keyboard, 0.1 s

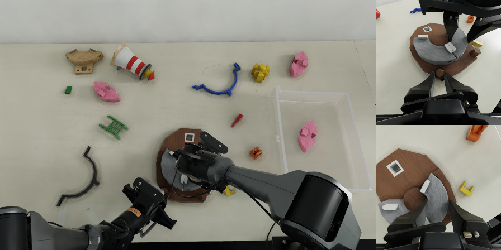R 38 784 206, 13 98 12, 78 -2 -63, 45. L -71 797 153, 41 71 56, 80 0 -59, 20. Camera 834, 0 91 42, 100 0 0

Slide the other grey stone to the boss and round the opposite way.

R> q1 x11 L> x11
